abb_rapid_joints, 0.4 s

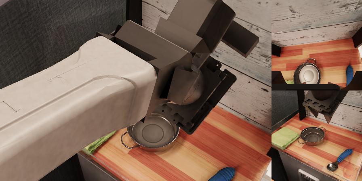R joints -2 68 50 -34 -5 7, 287 7 129, 61 5 -79, -9 -99 -13, 46. Camera -5 -131 587, 49 37 -79, 60 -80 0
MoveAbsJ [-2.4,68.4,50.1,-34.4,-4.5,6.9], vmax, fine, tool0;
g_MoveTo 46.0;

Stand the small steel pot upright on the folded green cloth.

MoveAbsJ [-4.9,69.5,37.4,-25.5,-9.8,11.6], vmax, fine, tool0;
g_MoveTo 35.1;
